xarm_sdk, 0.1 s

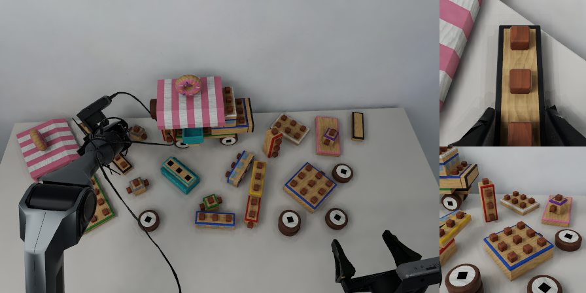R 186 -266 170, 97 14 -22, 14 -99 -4, 99. L 563 339 17, 52 47 -71, 67 -74 0, 31. Camera 14 15 800, 54 -3 -84, -5 -100 0
right.set_servo_cartesian([185.6, -265.8, 169.9, -170.2, -77.2, -1.6])
right.set_gripper_position(850)
left.set_servo_cartesian([563.0, 338.8, 16.7, -179.8, -44.7, 41.8])
left.set_gripper_position(265)

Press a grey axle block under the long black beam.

left.set_servo_cartesian([565.7, 341.0, 19.7, -179.8, -45.3, 41.8])
left.set_gripper_position(0)
